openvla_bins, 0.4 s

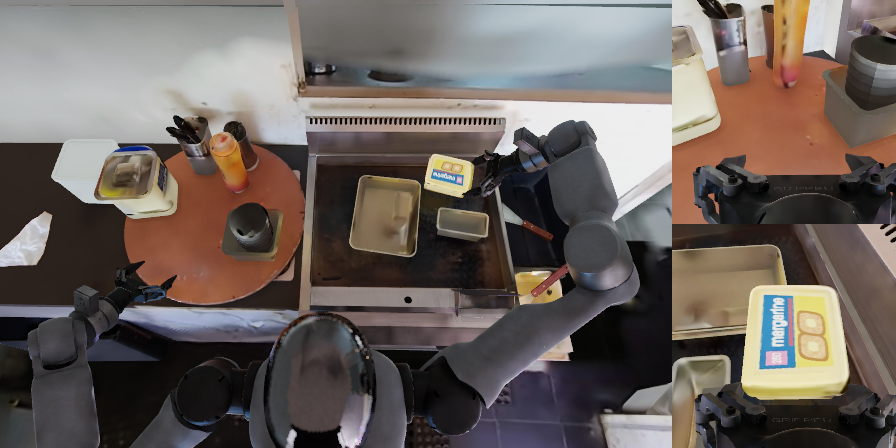R 375 -127 1127, -55 20 81, 27 -88 40, 97. L -473 118 1047, 32 -43 84, 92 35 -17, 102. Camera 1182, -2 -43 -90

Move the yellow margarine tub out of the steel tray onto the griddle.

149 130 152 128 133 140 215 128 128 128 128 128 128 255
